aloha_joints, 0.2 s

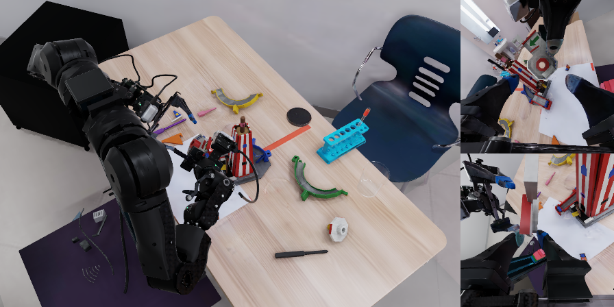R joints -9 40 -24 117 68 10 -50, 184 -15 193, 19 81 -55, 55 -55 -62, 23. L joints 15 -56 30 105 12 -16 -31, 191 51 201, 35 -90 -25, -83 -17 -53, 83. Camera -98 -572 1094, 33 47 -82, 83 -56 1
[0.266, -0.978, 0.523, 1.840, 0.208, -0.275, -0.537, 0.88, -0.164, 0.699, -0.412, 2.038, 1.182, 0.177, -0.880, 0.24]

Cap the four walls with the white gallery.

[0.230, -0.939, 0.544, 1.834, 0.221, -0.300, -0.512, 0.90, -0.164, 0.698, -0.412, 2.037, 1.182, 0.178, -0.880, 0.00]
